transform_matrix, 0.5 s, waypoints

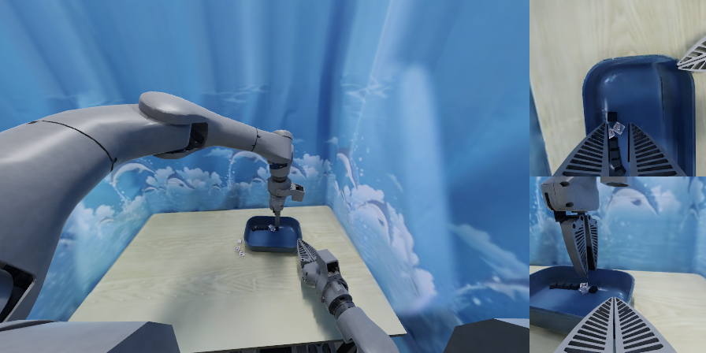R 270 -110 62, 94 22 -26, 23 -97 0, 0. L 372 -27 74, 7 0 -100, -99 12 -7, 28. Base. Camera -120 24 602, 86 1 -51, 0 -100 -1
right matrix: 0.253 0.231 0.939 0.270 0.058 -0.973 0.224 -0.110 0.966 -0.002 -0.260 0.062; gripper: 0.000
left matrix: -0.121 -0.990 0.067 0.372 -0.993 0.121 0.001 -0.027 -0.009 -0.067 -0.998 0.074; gripper: 0.028
base: 0.000 0.000 0.000

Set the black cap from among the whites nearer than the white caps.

right matrix: 0.253 0.229 0.940 0.270 0.058 -0.973 0.222 -0.110 0.966 -0.002 -0.260 0.062
left matrix: -0.158 -0.985 0.067 0.384 -0.987 0.158 -0.005 -0.032 -0.005 -0.067 -0.998 0.019; gripper: 0.030
base: 0.000 0.000 0.001
